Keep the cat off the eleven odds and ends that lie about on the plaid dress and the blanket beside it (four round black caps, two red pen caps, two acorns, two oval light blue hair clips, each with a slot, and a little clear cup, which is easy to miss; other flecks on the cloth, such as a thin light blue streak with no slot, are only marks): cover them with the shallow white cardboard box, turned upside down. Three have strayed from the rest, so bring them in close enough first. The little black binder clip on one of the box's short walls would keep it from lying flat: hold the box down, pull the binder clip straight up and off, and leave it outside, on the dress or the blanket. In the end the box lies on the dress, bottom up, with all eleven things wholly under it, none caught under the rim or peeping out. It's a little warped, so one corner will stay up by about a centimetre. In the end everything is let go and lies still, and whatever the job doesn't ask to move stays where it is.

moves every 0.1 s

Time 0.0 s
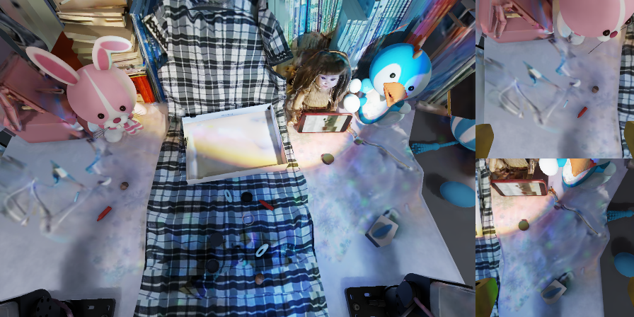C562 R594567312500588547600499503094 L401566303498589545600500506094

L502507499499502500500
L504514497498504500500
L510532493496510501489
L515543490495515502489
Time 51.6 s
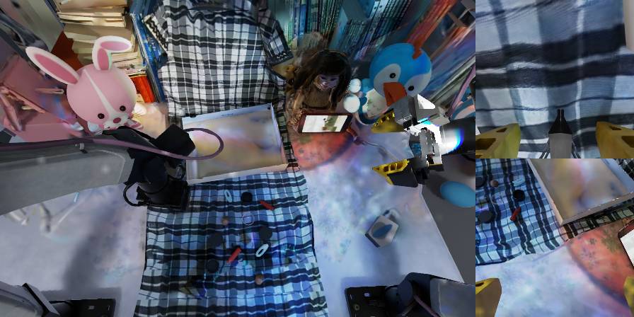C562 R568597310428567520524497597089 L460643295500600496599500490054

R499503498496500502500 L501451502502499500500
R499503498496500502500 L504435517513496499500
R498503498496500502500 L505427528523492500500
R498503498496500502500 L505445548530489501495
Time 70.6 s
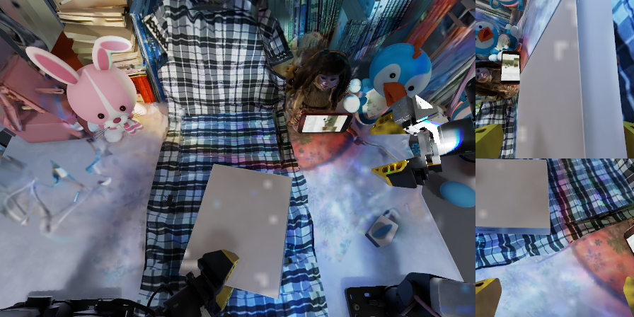C562 R568598310427566517524501597089 L501631258574538555491587452079

L501506493498505503500
L502506493498505503500
L501506493498505503500
L501506493498505503500
L502506493498505503500
L501506493498505503500
L501506493498505503500
L501506493498505503500
L502506493498505503500
L501506493498505503500
L500506488498505503500
L499505483498505503500
L497505477498505503500
L495505474498504503500
L493504475498502502500
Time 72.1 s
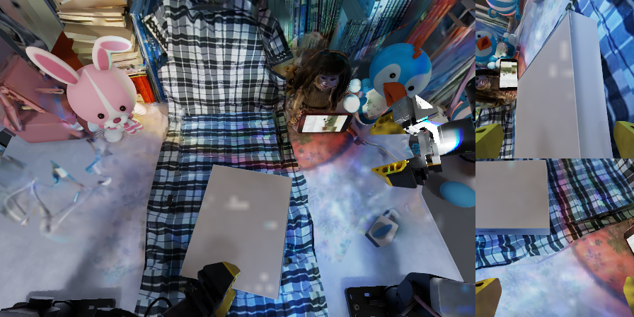C562 R568598310427566517524501597089 L501631251576538552488587452080

L491503477
L491501479
L490500480
L491487483
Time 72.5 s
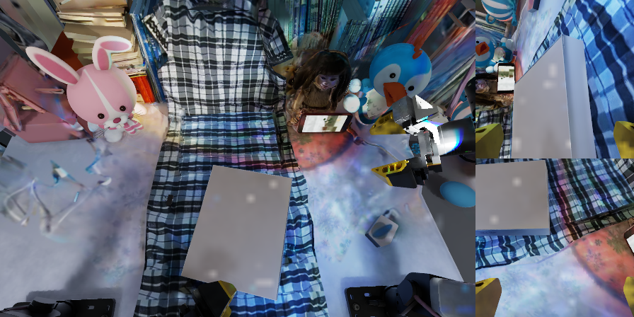C562 R568598310427566517524501597089 L499631244577539551487587452080

L492475485
L493459489
L496444492499497496500
L494437497499496496500
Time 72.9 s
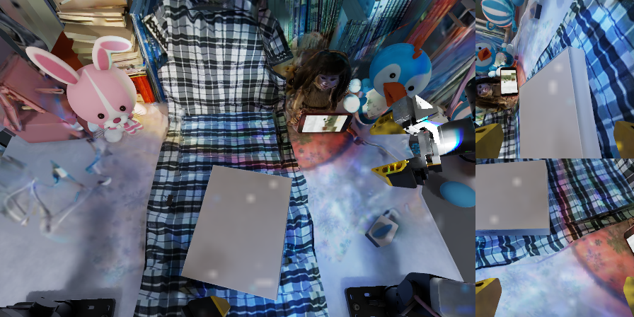C562 R568598310427566517524501597089 L496621238577542548483586452080

L490438500500496497500
L490452503501496499500
L491464504501496499500
L495478504501497499500
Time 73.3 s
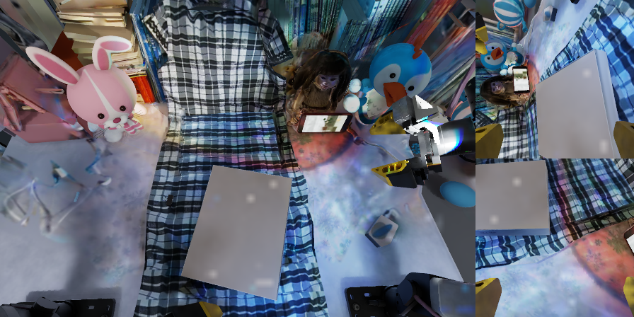C562 R568598310427566517524501597089 L493610238576543549482586452080

L498482503500497497500
L503480502499497494500
L506476501498497491500
L508474500497498490500
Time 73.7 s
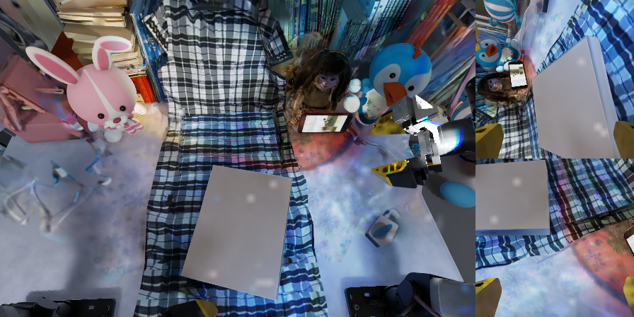C562 R568598310427566517524501597089 L491612239573546550477586454080

L508473500497498489500
L509473499497498489500
L509473499497498489500
L509473499497498489500
L509473499497498489500
L509473499497498489500
L509473499497498489500
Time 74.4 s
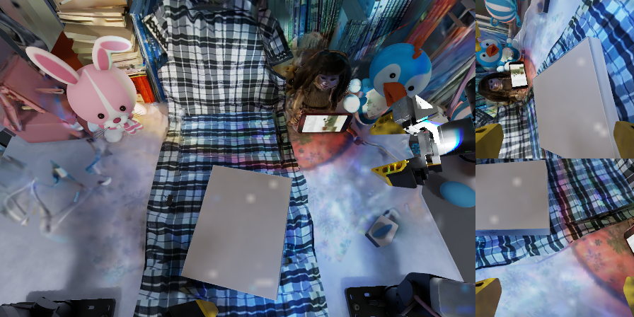C562 R568598310427566517524501597089 L491610239573545551479586454080

L508475500497498489500
L505482500498498492500
L503491500499499495500
L502496500
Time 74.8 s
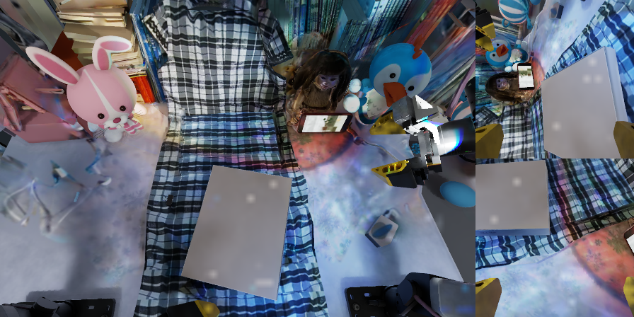C562 R568598310427566517524501597089 L492606239575541551485587452080

L502497500
L502497499
L501498500
L501498500
L501498500
L501498500
L501498500
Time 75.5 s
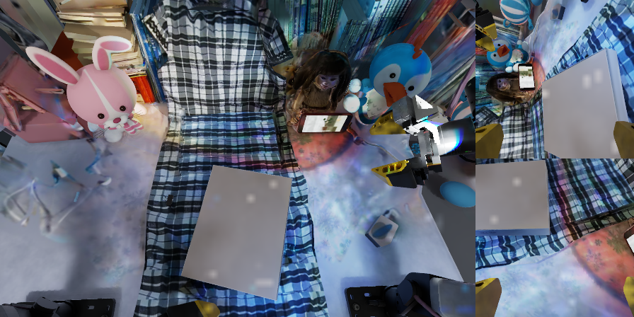C562 R568598310427566517524501597089 L493606238576541551486587452080

hold
hold
hold
hold
